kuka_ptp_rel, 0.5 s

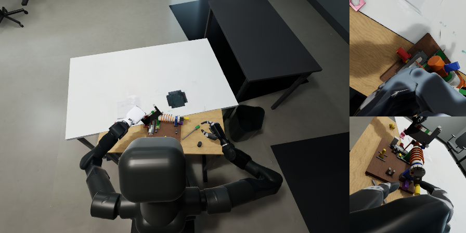R joints -21 -65 52 -14 13 -14 -35, 409 -234 166, 27 91 -30, 81 -5 59, 31, tips -22 105 164, -24 156 181, -27 98 112, -46 102 113, -63 103 107. L joints -43 38 -26 -21 56 -5 -50, 484 141 157, 11 -17 -98, 67 -72 20, 12, tips 47 114 157, 49 152 160, 42 111 103, 62 113 95, 77 117 89. Camera -27 -37 1125, 47 -3 -88, -4 -100 2

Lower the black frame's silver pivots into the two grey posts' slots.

R: GRIP(34.9)
L: PTP_REL {A1 -3.72, A2 0.89, A3 -15.52, A4 -2.11, A5 13.96, A6 -8.07, A7 14.08}
L: GRIP(0.0)
